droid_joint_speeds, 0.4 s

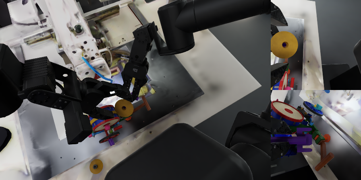R joints 43 -140 -37 -114 124 10 -54, 321 -63 215, -33 44 -84, -74 -67 -6, 17. L joints 51 138 60 -115 29 -36 -49, 276 -13 300, -29 -53 -80, -6 84 -54, 82. Camera 137 14 757, 35 -19 -92, -47 -88 0

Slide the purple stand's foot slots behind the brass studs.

[0.00, 0.00, 0.00, 0.00, 0.00, 0.00, 0.00, 1.00, 0.03, 0.03, 0.00, -0.03, -0.04, 0.05, 0.06, 0.25]
